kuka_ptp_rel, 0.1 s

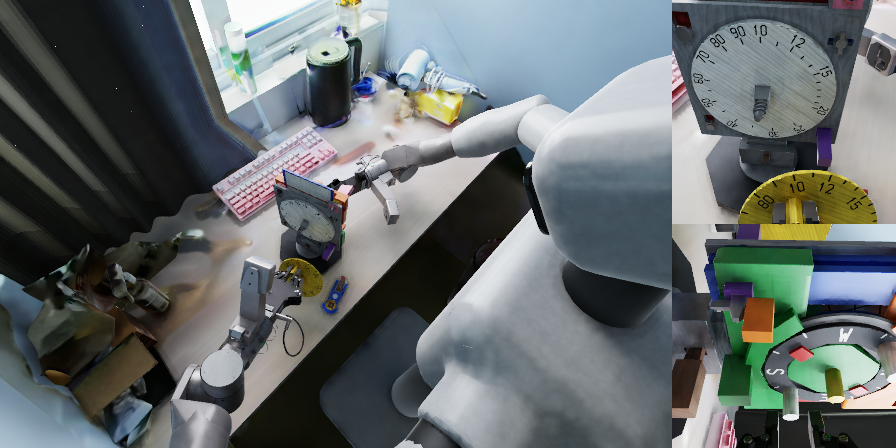R joints 60 38 -107 -58 -47 -35 -58, 468 -47 105, 21 98 2, 0 -2 100, 21. L joints -87 77 129 -117 -60 -13 -16, 357 119 128, 37 -84 -40, -91 -41 4, 11. Camera 91 256 798, 37 -36 -85, -69 -72 0

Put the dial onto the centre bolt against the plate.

R: GRIP(21.0)
L: PTP_REL {A1 1.26, A2 -1.47, A3 -0.06, A4 1.73, A5 0.28, A6 -4.12, A7 0.41}
L: GRIP(0.0)
